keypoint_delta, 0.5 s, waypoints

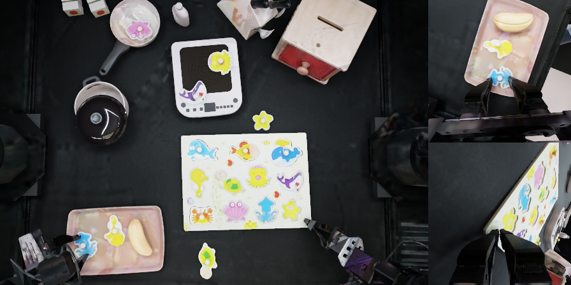R 230 653 -142, -63 67 39, -57 -74 37, 0. L -289 654 -196, 44 88 19, 40 0 -92, 35. Camera 677, 2 100 7, 100 -2 0

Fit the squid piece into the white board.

R502504503507506501506506501 L503501503502500497496500504
